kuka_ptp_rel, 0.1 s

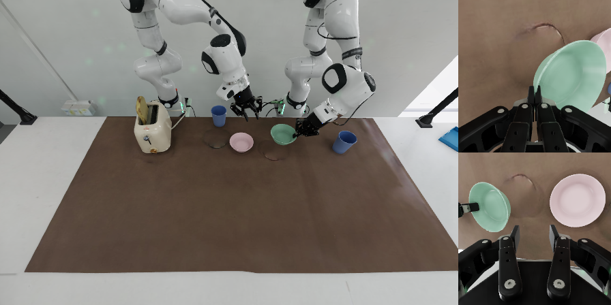R joints 26 -5 22 -126 21 140 45, 366 74 189, 8 39 -92, -15 -90 -40, 45. L joints 0 -17 -7 -144 -34 120 25, 404 282 113, -8 -45 -89, -15 -88 46, 4. Camera 993 -35 790, -59 1 -81, 0 100 1

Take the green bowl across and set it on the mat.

R: PTP_REL {A1 -0.19, A2 -1.92, A3 -0.84, A4 -1.13, A5 0.23, A6 -1.69, A7 -1.10}
R: GRIP(45.5)
L: PTP_REL {A1 0.67, A2 1.40, A3 0.91, A4 0.86, A5 0.61, A6 0.00, A7 1.45}
L: GRIP(0.2)
